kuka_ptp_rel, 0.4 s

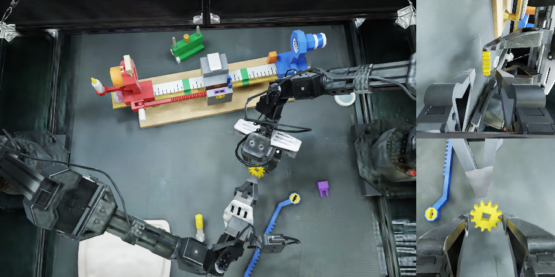R joints -20 11 31 49 60 -109, -22 -110 72, -63 18 -75, 45 88 -16, 39. L joints -26 48 -18 72 75 -37, -59 -95 82, 79 -48 -39, 40 -7 91, 26. Camera -171 13 885, 27 -1 -96, -3 -100 0

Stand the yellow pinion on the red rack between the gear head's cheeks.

R: GRIP(0.0)
L: PTP_REL {A1 0.79, A2 0.55, A3 -0.20, A4 0.45, A5 -0.76, A6 -0.12}
L: GRIP(24.9)
